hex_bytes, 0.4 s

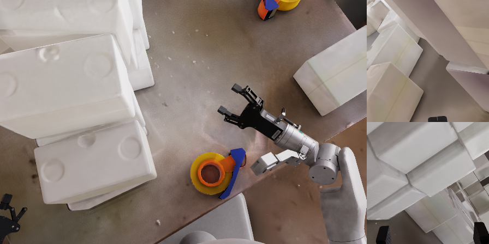R 111 764 224, -83 -3 56, 32 -84 43, 71. L -385 759 1, 18 17 97, 78 57 -24, 0. Camera 997, 0 98 22, 100 0 0

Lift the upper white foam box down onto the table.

BBB59F9B97A6B3736F0008708AB8CF7C5964B91FFF
